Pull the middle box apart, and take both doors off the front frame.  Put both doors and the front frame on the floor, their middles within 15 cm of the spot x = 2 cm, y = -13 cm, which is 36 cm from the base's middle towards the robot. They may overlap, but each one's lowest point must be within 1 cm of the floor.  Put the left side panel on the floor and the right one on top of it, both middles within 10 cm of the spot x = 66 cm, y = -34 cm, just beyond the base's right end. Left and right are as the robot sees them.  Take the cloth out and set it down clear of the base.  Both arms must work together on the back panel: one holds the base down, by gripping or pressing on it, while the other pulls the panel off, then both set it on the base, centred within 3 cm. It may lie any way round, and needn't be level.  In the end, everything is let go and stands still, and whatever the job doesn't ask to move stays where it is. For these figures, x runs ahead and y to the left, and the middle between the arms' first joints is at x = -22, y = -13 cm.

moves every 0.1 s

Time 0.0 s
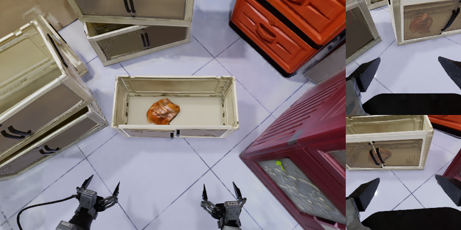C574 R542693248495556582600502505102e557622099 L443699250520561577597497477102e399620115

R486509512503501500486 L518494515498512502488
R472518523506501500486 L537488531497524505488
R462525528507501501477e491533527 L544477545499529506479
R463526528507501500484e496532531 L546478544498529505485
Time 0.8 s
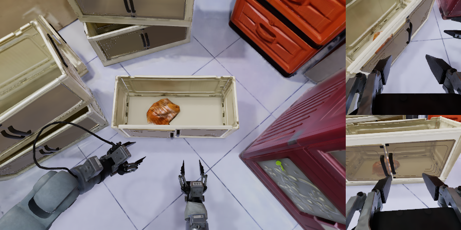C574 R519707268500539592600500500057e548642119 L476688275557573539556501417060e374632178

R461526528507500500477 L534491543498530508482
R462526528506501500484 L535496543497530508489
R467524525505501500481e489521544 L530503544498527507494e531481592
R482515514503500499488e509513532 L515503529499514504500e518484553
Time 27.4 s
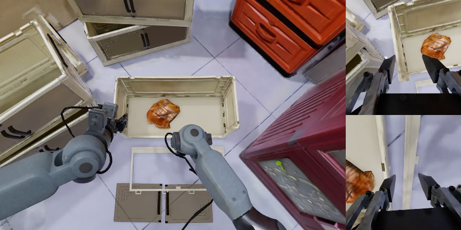C574 R508739281486599505512507401045e565646202 L455683307500581559598512483052e372611223

R525481499516483484500 L531510497503518511511
R527485499517482483500 L530511496503518511508e516496522
R527487499517482484500e532489490 L530513498504518511511e517492525
R528488498516482484500 L527515500504518512507
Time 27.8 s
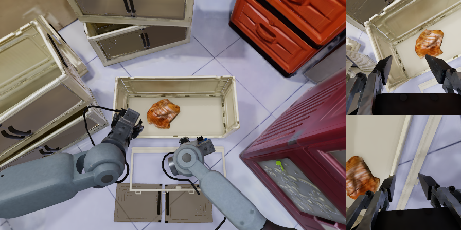C574 R522732283506596528539524411045e578642197 L468688305504577563587528460064e378611231

R530488500516482483500 L526520500503518512510
R528487500516482483500 L525523502503517512507
R528489498516482483500 L522527505504517512511e524490527
R529489497516483483500e524491478 L521530506504517512508e526486530
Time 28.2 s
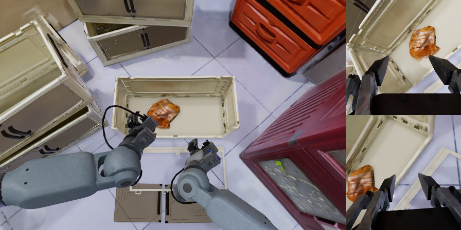C574 R535725286519582554567530432045e589637192 L479697305509575566568543441076e387610239

R529490496515483483500e522491476 L517532510504518513511
R529492496515483484500 L518535510504518512507
R531492497515483483500 L516537511504517512510
R533491497516483483500 L517538510504517512507e539492524
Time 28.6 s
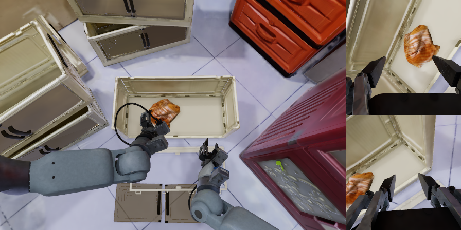C574 R546718288520560577587525458045e598632184 L488711308515573566544555429087e399609247

R533492498516483483500e518488477 L517536512505517512511e544490524
R535493497515484482500e515490476 L516534514506517513508
R535494497514486483500 L512531512504514512509
R535493500515486484500 L512527510503513510505
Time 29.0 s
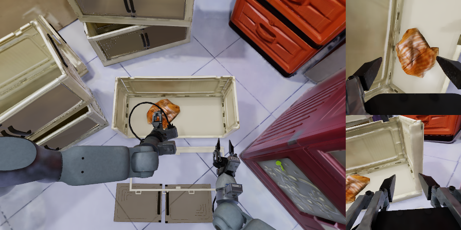C574 R558712289511536593598509485045e604628177 L496724310519572566517564425098e414607254

R526497499510489488500 L507518509503509506500
R519501497505494491500e502500485 L503511507503505504500
R508500499503497496500e498504487 L500506503501502502500e511497503
R506502499 L501504499e508497503
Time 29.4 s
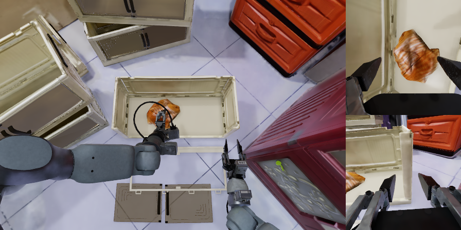C574 R564712288506527596600499494045e605626173 L497729312521572566509566426099e420608255

L500499503
L501498503
L501499502
L501499502
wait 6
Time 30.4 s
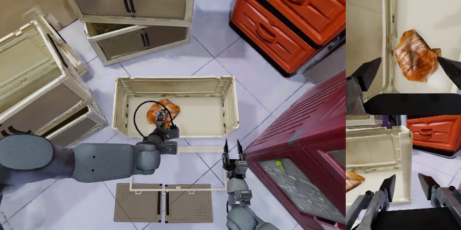C574 R564712288506527596600500494045e605627173 L497729312521572567509567426099e421607255

R500501505 L502514504
R501503510 L504528509
R502501509 L501527505
R503502510e495507494 L497524509
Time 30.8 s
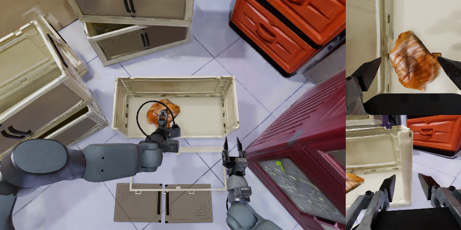C574 R564712291506527596600500494045e604628174 L499736315521571567509567426099e426612253

R503503511e493509493 L500525515
R504504512 L499519522
R504504512 L496510527e509513493
R502504513 L495502530e505510494
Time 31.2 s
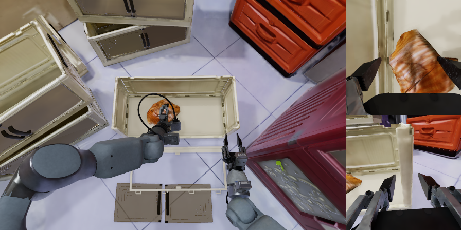C574 R565714296506527596600500494045e602631173 L500742324521571567508567426099e431617251

R502502512e493508497 L496502524
R501502509e493508494 L499501518
R502502503 L499501510
R501502502 L498502507
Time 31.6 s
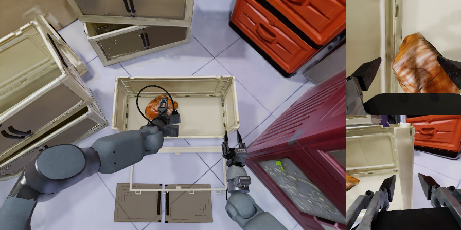C574 R565714299506527596600500494045e599633172 L499742331521571567509567426099e434618250

R500502503 L499503507
R500502504 L499502508e501508495
R501501505e495506494 L499501507e499508494
R501500504e494506492 L497503505
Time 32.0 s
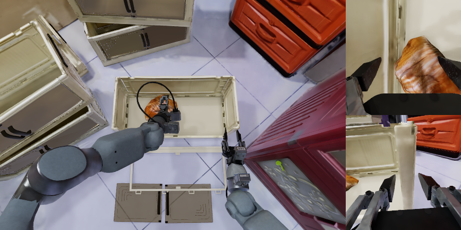C574 R565715301506527596600500494045e598634172 L500742334521571567508567426099e435620249

R502502502 L496503506
R501503502 L498502507
R500501502 L500501503
R500500501500500500460 L499501500500499500460
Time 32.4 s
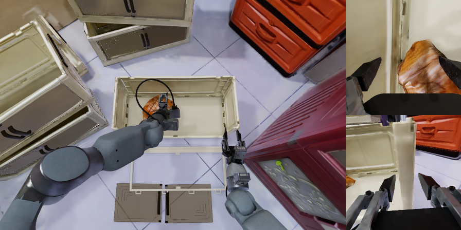C574 R565715301506527596600500494040e597635171 L499742337521571567509567426095e436620249

R500499501500500500460e498502496 L500502498500499500460
R500500500500500500465 L500502498500500500460
R501500499500500500476 L500502498499500500460
R501500500500500500476 L499502499499500500460
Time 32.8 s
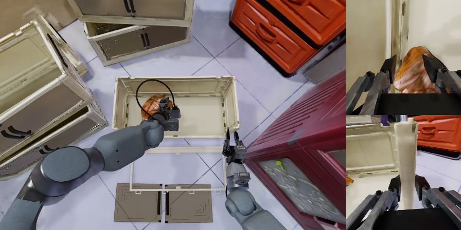C574 R565715302506527596600500494025e596636170 L499742336520571567509567426039e436620248

R501500500500500500476 L499502499500500500460
L499501500500500500469
L499501499500500500483
L499501499500500500491
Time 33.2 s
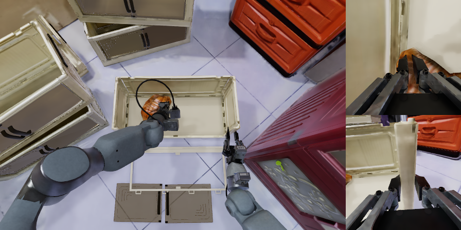C574 R565715302506527596600500494025e596636170 L499742336520571567509567426010e436620248

L499501499500500500491
L500501499500500500491
hold
hold
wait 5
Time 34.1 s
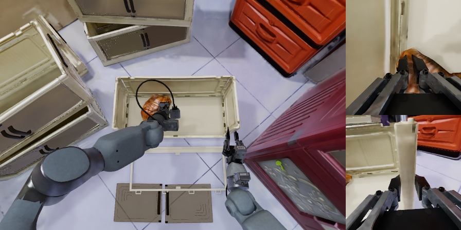C574 R565715302506527596600500494025e596636170 L499742336520571567509567426010e435620249

hold
hold
L500473488
L500447476
L505436467
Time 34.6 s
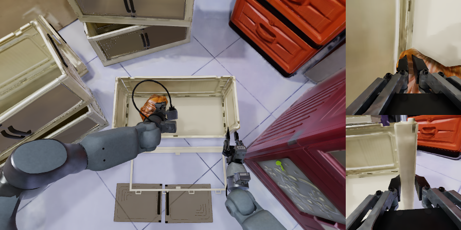C574 R565715302506527596600500494025e596636170 L495730332518571568509568427010e424613252

L511439460499502498491
L499459449498502498491
L488472445
L476490436
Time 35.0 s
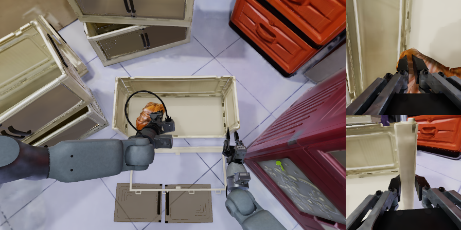C574 R565715302506527596600500494025e596636170 L491714314519570568510568427010e406604253

L473496432
L470502428
L470502428e470498485
L468503432e474495487
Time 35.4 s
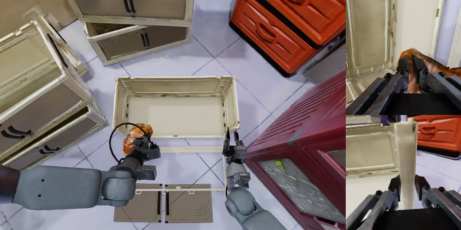C574 R565715302506527596600500494025e596636170 L478714289520570568510568427010e391604246

L465503435498501501491
L457507444496499502491
L453512448494499502491
L445515459494498503491e476485487
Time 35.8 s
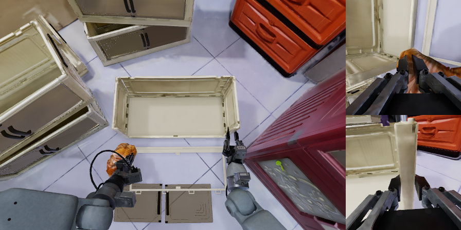C574 R565715302506527596600500494025e596636170 L460717269517574565509565424010e380601238

L440519465494497504491e479482489
L438519472494497504491
L436520474494496504491
L452525481495497503491
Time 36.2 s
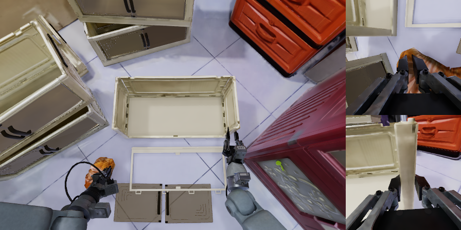C574 R565715302506527596600500494025e596636170 L436725257511579560510559420010e372597233

L469530489497499503491
L486534495
L494536497
L498527499
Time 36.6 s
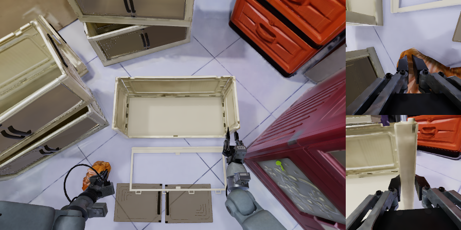C574 R565715302506527596600500494025e596636170 L431737255509581558509558419010e374602233

L499518501
L499509500e508505505
L500503500e505501505
L500500500500500500540
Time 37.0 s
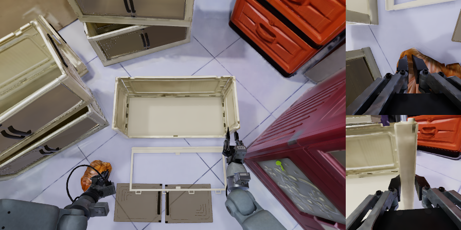C574 R565715302506527596600500494025e596636170 L431741255509581558509558419012e377605234

L500500501500500500540
L500500501500500500540
L500500501500500500540
L500500501500500500540
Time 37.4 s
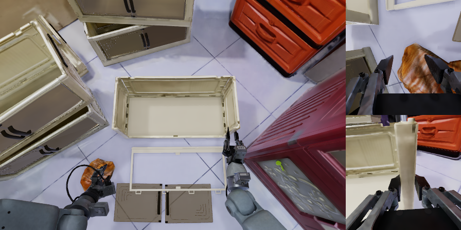C574 R565715302506527596600500494025e596636170 L431741255509581559509558419067e377604234

L500500501500500500536
L500500501499500500521
L501500500499500500509
hold
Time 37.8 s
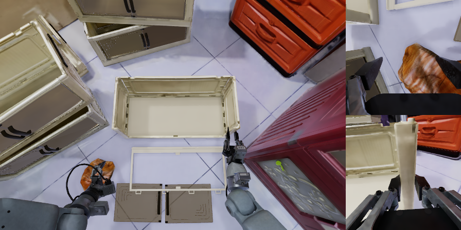C574 R565715302506527596600500494025e596636170 L431741256509581558509557419095e376603234

hold
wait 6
L499474492
L497447484
L510447488501501499493
